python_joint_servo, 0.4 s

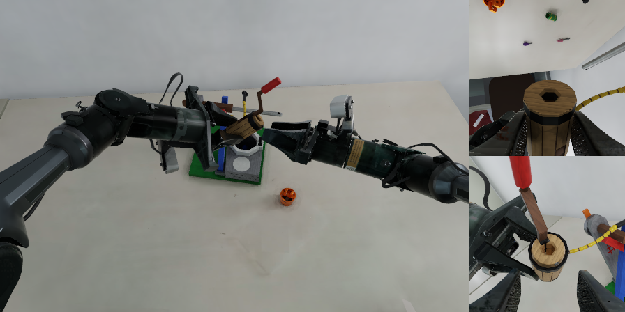R joints 10 95 -45 -67 -61 74, 353 -65 267, 46 88 -8, 73 -43 -53, 46. L joints -13 101 -74 -68 48 -76, 369 12 254, 27 -80 -54, 96 20 18, 36. Camera -2 27 714, 56 -3 -83, -5 -100 0
right.servo_j([0.175, 1.661, -0.785, -1.171, -1.056, 1.283])
right.gripper.move(0.046)
left.servo_j([-0.228, 1.765, -1.288, -1.184, 0.832, -1.332])
left.gripper.move(0.036)

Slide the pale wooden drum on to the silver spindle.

left.servo_j([-0.233, 1.770, -1.296, -1.191, 0.833, -1.338])
left.gripper.move(0.024)
